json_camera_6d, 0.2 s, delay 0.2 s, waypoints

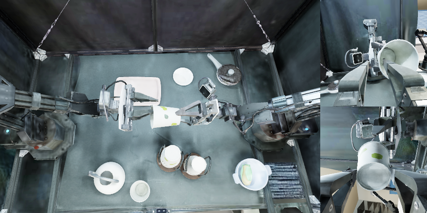R 50 28 585, -98 -2 -18, -18 36 92, 48. L -16 -3 589, 95 -7 -31, -3 95 -32, 25. Camera 838, 1 -34 -94
{"right": {"position": [0.050, 0.028, 0.585], "rotation": [-0.043, -0.933, 0.357, -0.178, 0.359, 0.916], "gripper": 0.048}, "left": {"position": [-0.016, -0.003, 0.589], "rotation": [-0.311, -0.312, -0.898, -0.035, 0.948, -0.318], "gripper": 0.025}}

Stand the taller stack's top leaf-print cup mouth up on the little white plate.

{"right": {"position": [0.051, 0.026, 0.591], "rotation": [-0.032, -0.936, 0.351, -0.159, 0.351, 0.923], "gripper": 0.044}, "left": {"position": [-0.014, -0.003, 0.589], "rotation": [-0.315, -0.308, -0.898, -0.033, 0.949, -0.314], "gripper": 0.026}}
